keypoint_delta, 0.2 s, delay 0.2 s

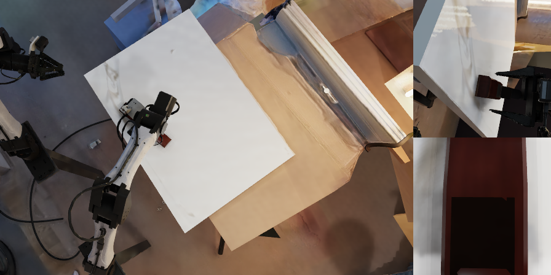R -209 1364 286, -33 92 21, 65 6 76, 77. L -487 1326 465, 96 27 -9, 27 -96 -1, 61. Camera 1406, 0 98 18, 100 0 0

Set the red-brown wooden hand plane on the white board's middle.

R498501498503499521493490510 L500500500501496500499504500
